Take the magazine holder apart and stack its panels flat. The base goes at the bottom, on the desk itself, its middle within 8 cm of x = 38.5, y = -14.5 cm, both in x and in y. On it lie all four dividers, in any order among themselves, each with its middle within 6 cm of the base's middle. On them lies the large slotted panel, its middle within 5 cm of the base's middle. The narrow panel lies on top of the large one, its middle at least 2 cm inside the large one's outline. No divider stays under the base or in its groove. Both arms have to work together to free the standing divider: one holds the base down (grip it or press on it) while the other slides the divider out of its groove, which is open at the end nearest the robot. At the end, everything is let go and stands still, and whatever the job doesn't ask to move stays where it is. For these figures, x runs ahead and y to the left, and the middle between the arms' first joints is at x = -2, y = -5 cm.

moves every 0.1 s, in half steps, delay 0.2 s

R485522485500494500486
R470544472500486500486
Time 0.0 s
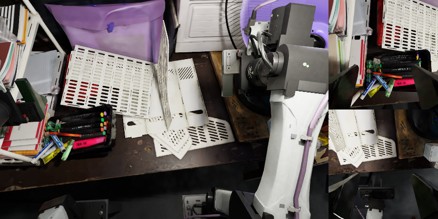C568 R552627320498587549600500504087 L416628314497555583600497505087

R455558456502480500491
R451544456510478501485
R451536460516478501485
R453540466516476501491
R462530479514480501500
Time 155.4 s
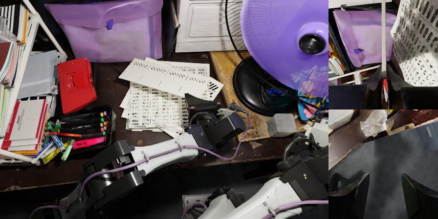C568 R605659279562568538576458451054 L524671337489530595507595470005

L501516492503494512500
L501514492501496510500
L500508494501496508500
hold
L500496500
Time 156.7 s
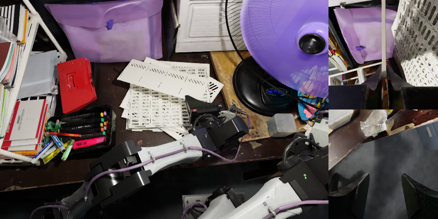C568 R605659279562568538576458451054 L524673336485528595503596472005

L499554484
L499554484500498498500
L499548486485498493514
L497540488471498490506
L499534488457498489512
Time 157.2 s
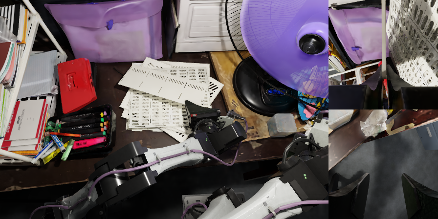C568 R605659279562568538576458451054 L524680334484529594501596471006

L503536488447502488505
L497550486441502491515
L485564483434502495510
L483570481432502497516
L484568477432502497510
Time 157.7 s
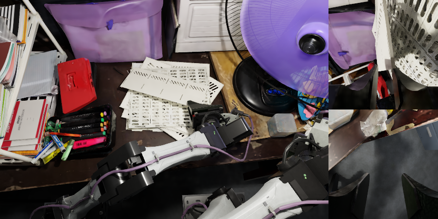C568 R605659279562568538576458451054 L526681332487548587509588453026

L488562475430502494516
L490560471430502494511
L491552459442502495508
L490546445456502498500
L493540433468502501500
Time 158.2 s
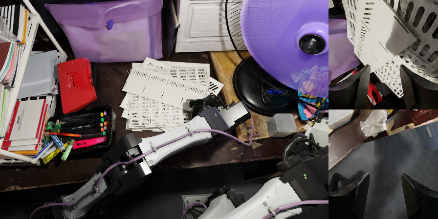C568 R605659279562568538576458451054 L526687332490573568513568428049

L499532432476500500500
L502520428480502500500
L502510426482502501500
L497482432484500499500
L495454437486498497500
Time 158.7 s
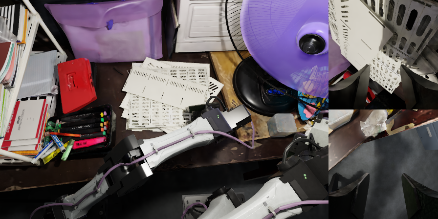C568 R605659279562568538576458451054 L526690326489579560513561422050

L489430441489494493500
L489406443491492487500
L472390444494480477500
L456380442494470469500
L442378443495460465500
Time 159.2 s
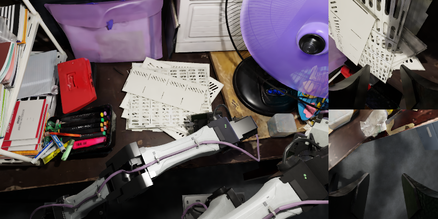C568 R605659279562568538576458451054 L526686316487581557513559420050

L435386441493456465500
L446428450490468477500
L461466459487480487500
L474492468487490493500
L482500472486496497500
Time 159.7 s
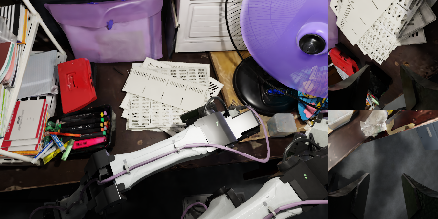C568 R605659279562568538576458451054 L520666311491581558538557427050

L484498475486498497500
L486494477488500495500
L487492481490500495500
L491488485494500496500
L498490494
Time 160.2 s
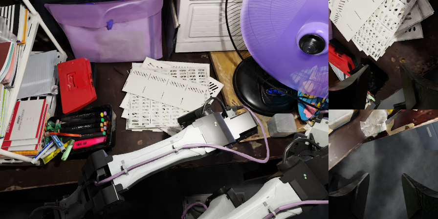C568 R605659279562568538576458451054 L518667308489583555541554427050

hold
hold
hold
hold
hold
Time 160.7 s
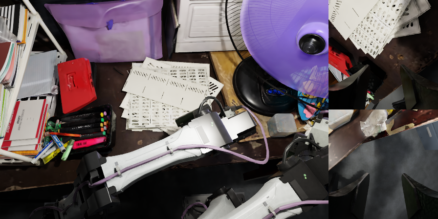C568 R605659279562568538576458451054 L517665306491584553543551426050

L471496506500490494495
L441490507499478488495
L437486511499474484500
L438472521504468474494
L440474523507466468494
L448486518504470472500
L448486518504468472494
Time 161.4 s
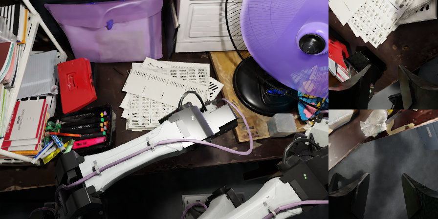C568 R605659279562568538576458451054 L504663306486586550553549431041

L448486520504468470494
L454490518504470472500
L446490520504468472494
L446488522506468470495
L452494518506472474500
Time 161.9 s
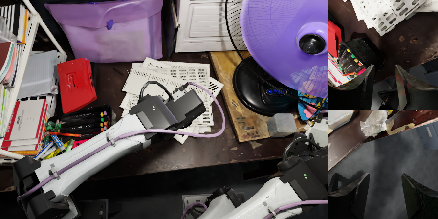C568 R605659279562568538576458451054 L488660308486587547571541444033

L448492520506470472494
L446494522506468470494
L452498522504472474500
L448498522506470472493
L448498524506470472494
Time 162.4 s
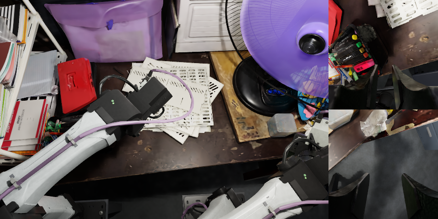C568 R605659279562568538576458451054 L473658309487589544586532461023

L454502520506474474500
L450498524508472473493
L448502524508472473494
L452502526506474474500
L448502528508474475500
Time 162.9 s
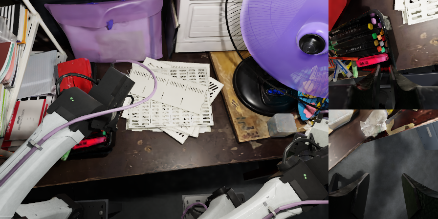C568 R605659279562568538576458451054 L458658309488590541596522480013

L445504530508474473500
L452506526508478477500
L447506530510480477495
L447512534510484479495
L453512534509488483495
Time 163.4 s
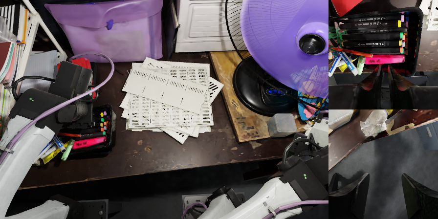C568 R605659279562568538576458451054 L443660310489592538599510503009

L453516536511498489500
L459520539513508493500
L455522539512510495500
L471512538514512497500
L479506538514514497500
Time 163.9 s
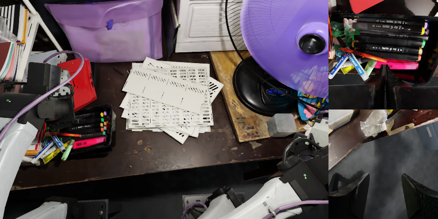C568 R605659279562568538576458451054 L431664311492593536599503516000

L481508539514512499500
L477510536514510499500
L477510534512510499500
L481508535512510499500
L483506537512510499500
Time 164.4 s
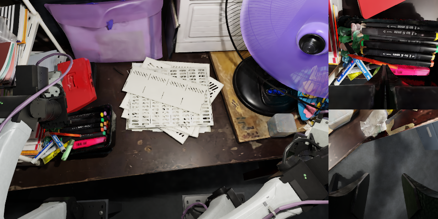C568 R605659279562568538576458451054 L426667312493593537599501515000

L485508535510510501500
L483510533510508501500
L485512533510508501500
L487512531508508499500
L493508532508508499500
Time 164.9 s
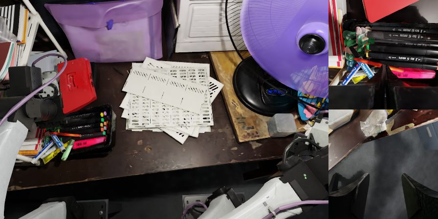C568 R605659279562568538576458451054 L422668313494592538599501514000

L495504532508508499500
L498504530508508501500
L498504530508506501500
L496506530508506501500
L498506526506506500500
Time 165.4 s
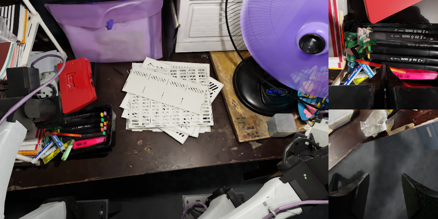C568 R605659279562568538576458451054 L422669313494592539599501513000

L498504520504504500500
L499502512
L500498506
L500498502
hold
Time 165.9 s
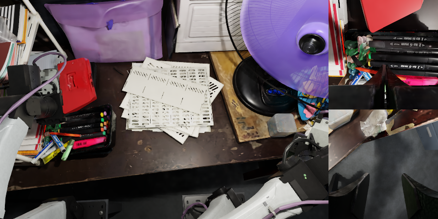C568 R605659279562568538576458451054 L421670317495591541599500510000

hold
L496498528508496501516
L493496560516492503516
L489492587524488504512
L490486577524488504500
L489476587530486504516
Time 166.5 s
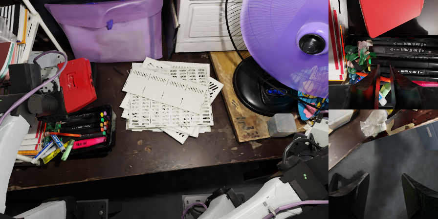C568 R605659279562568538576458451054 L421671320495590543599500510016

L488470597534484507516
L485472611535482509510
L489476587529484508500
L489478589528484506508
L486480595528484506508
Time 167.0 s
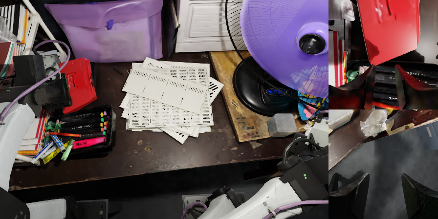C568 R605659279562568538576458451054 L420673334492584553599500515032

L486484603530484506505
L487490607530484506507
L488490605530484506506
L488486603530486506500
L492478580526488506500
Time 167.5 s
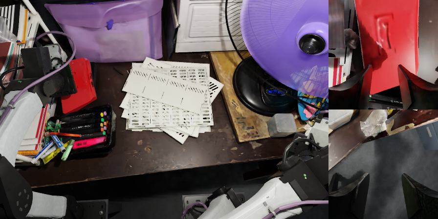C568 R605659279562568538576458451054 L418676348488579561598500519044

L493476568524488504507
L493474564522488504507
L493478564520488504500
L495484558518488503500
L496484548516490503500
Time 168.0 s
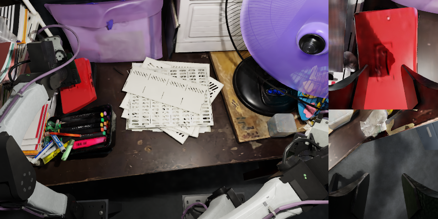C568 R605659279562568538576458451054 L416678358485573566598500522052

L498480544516490503500
L497478544516490503500
L497478544516490503500
L499480542516490503500
L499480538514490501500
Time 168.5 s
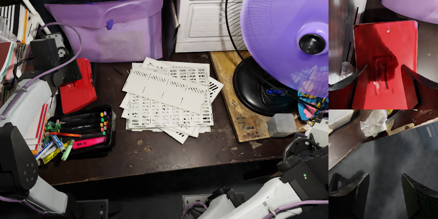C568 R605659279562568538576458451054 L416679364483571569597501523052

L499476532512490501500
L500474528512492501500
L500474524512492501500
L500478522510492503500
L500478520510492503500
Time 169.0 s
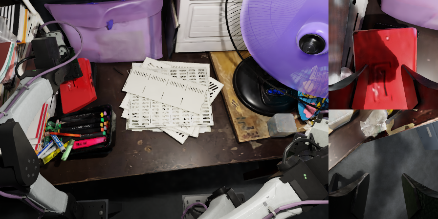C568 R605659279562568538576458451054 L415680366483569570597500524052

L501480518508492501500
L499488512506494500500
L498496506
hold
hold
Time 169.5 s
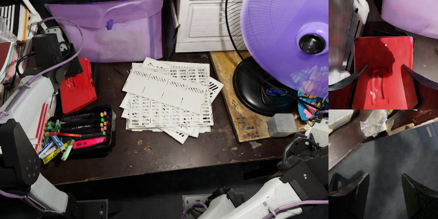C568 R605659279562568538576458451054 L416677369480566572596500527052

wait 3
L500506500
L500512500
L500514500
L500518498
L500524496
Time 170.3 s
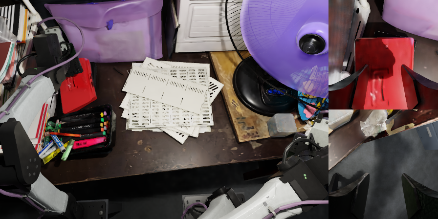C568 R605659279562568538576458451054 L415677369479566572596500528052

L500524494
L501530490
L501536486
L501538486
L501540486494502500500
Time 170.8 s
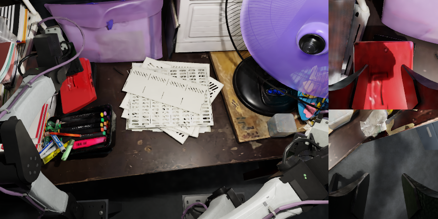C568 R605659279562568538576458451054 L415677371479564574596499528052

L501540486
L501536486
L501538486
L501538486
L501536486
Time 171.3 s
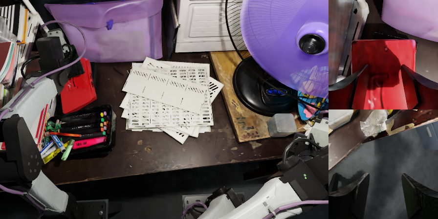C568 R605659279562568538576458451054 L415681371479564574596499528052

L501532484494502500500
L501534482492502499500
L502534480490502499500
L502534480490502499500
L502534480490502499500
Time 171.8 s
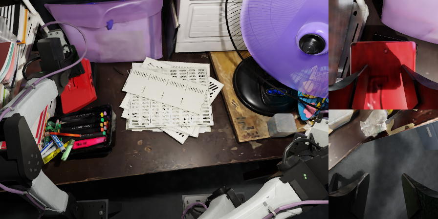C568 R605659279562568538576458451054 L415681372479563575596499528052

L502532480490502499500
L504532480488502499500
L504532478488502499500
L500500500500500500500
hold
